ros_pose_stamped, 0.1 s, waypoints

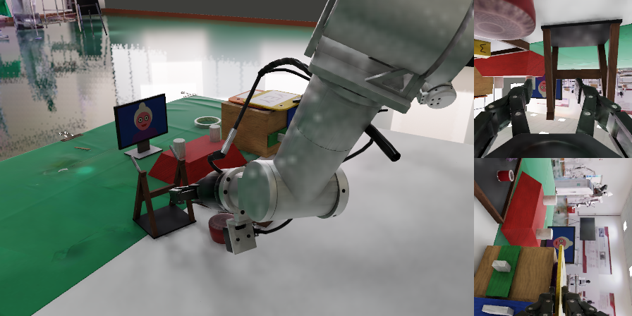R 406 -262 152, 86 47 -18, 16 9 98, 9. L 412 226 89, 81 -42 -41, 46 89 0, 57. Camera -96 820 501, 50 -76 -40, -84 -55 0
right_pose: {position: {x: 0.4057, y: -0.2618, z: 0.1519}, orientation: {x: 0.391, y: 0.661, z: 0.551, w: 0.327}}
right_gripper: {position: 0.0090}
left_pose: {position: {x: 0.4120, y: 0.2263, z: 0.0888}, orientation: {x: 0.201, y: 0.816, z: -0.130, w: 0.526}}
left_gripper: {position: 0.0574}

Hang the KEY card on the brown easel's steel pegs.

right_pose: {position: {x: 0.4057, y: -0.2618, z: 0.1519}, orientation: {x: 0.392, y: 0.663, z: 0.547, w: 0.328}}
right_gripper: {position: 0.0000}
left_pose: {position: {x: 0.4123, y: 0.2264, z: 0.0878}, orientation: {x: 0.203, y: 0.816, z: -0.126, w: 0.527}}
left_gripper: {position: 0.0580}
